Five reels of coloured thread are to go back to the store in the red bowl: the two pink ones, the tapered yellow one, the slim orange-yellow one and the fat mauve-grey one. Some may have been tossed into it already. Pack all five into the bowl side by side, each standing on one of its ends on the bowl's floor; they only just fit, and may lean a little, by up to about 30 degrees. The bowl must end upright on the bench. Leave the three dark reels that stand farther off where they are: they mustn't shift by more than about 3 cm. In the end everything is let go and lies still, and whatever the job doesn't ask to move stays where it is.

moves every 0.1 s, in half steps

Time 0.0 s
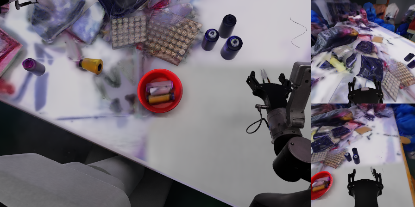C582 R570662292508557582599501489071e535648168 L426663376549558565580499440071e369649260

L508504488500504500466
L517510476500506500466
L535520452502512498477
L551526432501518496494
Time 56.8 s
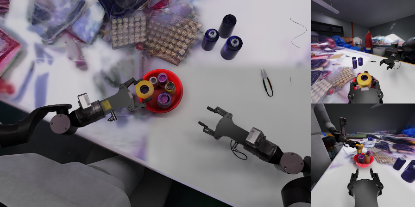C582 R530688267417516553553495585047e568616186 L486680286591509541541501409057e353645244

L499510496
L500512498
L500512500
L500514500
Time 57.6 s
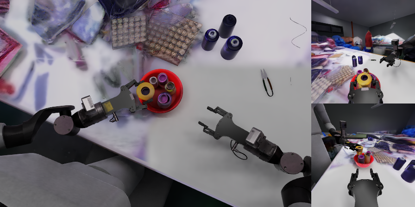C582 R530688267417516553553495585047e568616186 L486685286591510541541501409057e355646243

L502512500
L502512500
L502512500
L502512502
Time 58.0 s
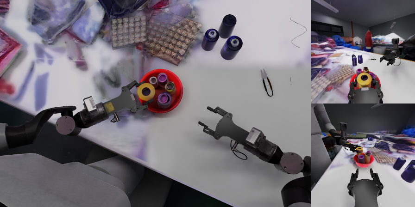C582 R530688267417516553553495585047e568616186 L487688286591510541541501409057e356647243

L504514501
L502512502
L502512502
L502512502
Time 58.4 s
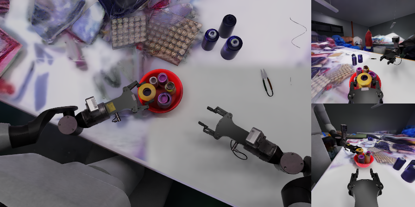C582 R530688267417516553553495585047e568616186 L487690286591509541541501409057e358648243

L504512499
L504512499
L504514501
L502512502
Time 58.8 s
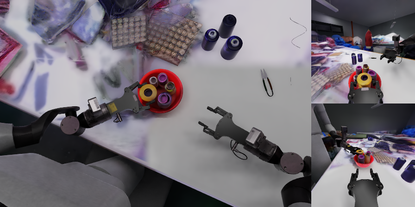C582 R530688267417516553553495585047e568616186 L488693286591510541541501409057e359649243

L502512502
L502512500
L502510500
L500508500
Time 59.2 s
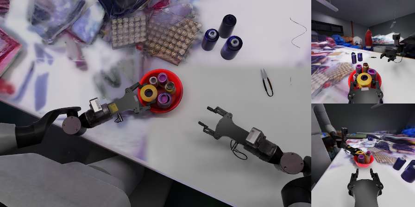C582 R530688267417516553553495585047e568616186 L488695286591510541541501409057e361650243

L500508500
L500510500
L502510500
L500510500
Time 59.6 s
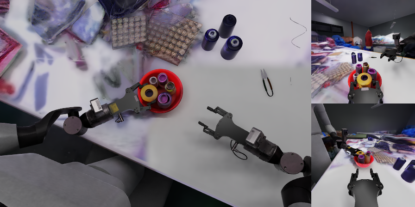C582 R530688267417516553553495585047e568616186 L488696286591508541541501409057e361650243

L500500500
L500500500500500500490
hold
hold
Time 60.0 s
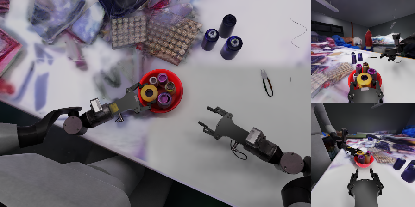C582 R530688267417516553553495585047e568616186 L488696286591508541541501409057e361650243

hold
hold
L500500500500500500514
L500500500500500500514
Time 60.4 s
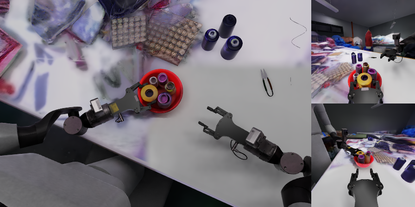C582 R530688267417516553553495585047e568616186 L488696286591508541541501409063e362650243

L500502500500500500511
hold
hold
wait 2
L484484493
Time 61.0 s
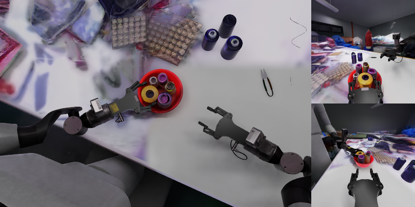C582 R530688267417516553553495585047e568616186 L488695286591508541541501409069e361650243

L470470486
L458468486
L457466489
L455466491
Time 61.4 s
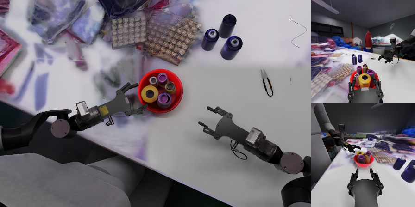C582 R530688267417516553553495585047e568616186 L481688283591508541541501409069e353644242

L456464493
L460470496
L465476497
L473484500
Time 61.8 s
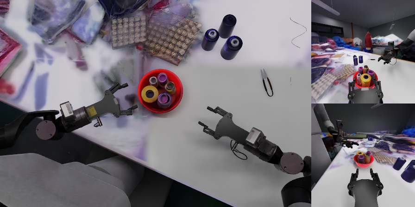C582 R530688267417516553553495585047e568616186 L474682282591508541541501409069e346638243

L482488500
L490494502
L495498503
L497500503
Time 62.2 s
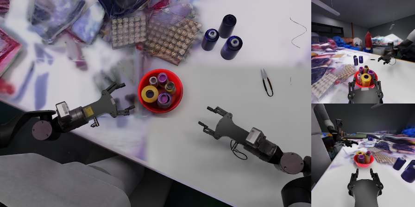C582 R530688267417516553553495585047e568616186 L472681282591508541541501409069e344636243

L497500503
L497500503
L497500503
hold
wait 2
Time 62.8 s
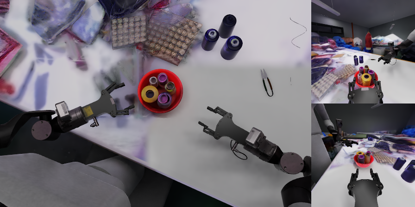C582 R530688267417516553553495585047e568616186 L472681282591508541541501409069e344636243

hold
hold
hold
hold
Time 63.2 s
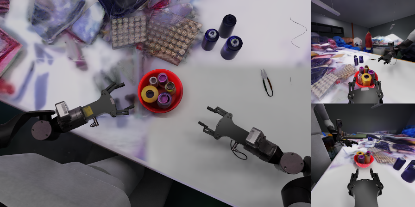C582 R530688267417516553553495585047e568616186 L472681282591508541541501409069e344636243

hold
hold
hold
hold
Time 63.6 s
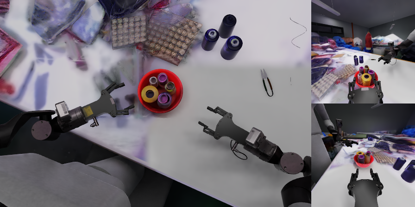C582 R530688267417516553553495585047e568616186 L472681282591508541541501409069e344636243

done
